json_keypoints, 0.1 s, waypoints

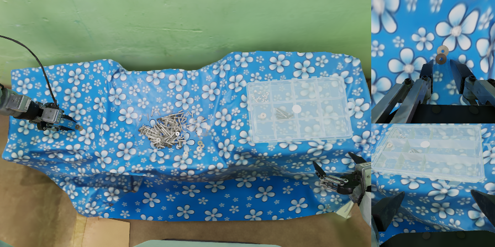R 294 -329 105, 78 22 -59, 26 -97 -3, 101. L 415 480 23, -1 -40 -92, -98 17 -7, 26. Camera 140 2 873, 31 9 -95, 2 -100 -9
{"right": {"points": [201.0, -356.0, 176.2, 278.7, -270.5, 107.3, 309.7, -387.8, 103.6]}, "left": {"points": [416.0, 527.1, 133.1, 392.3, 483.5, 21.4, 437.8, 475.6, 24.4]}}

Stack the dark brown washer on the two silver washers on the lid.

{"left": {"points": [416.2, 526.2, 128.0, 393.4, 481.4, 16.5, 439.3, 473.5, 20.1]}}
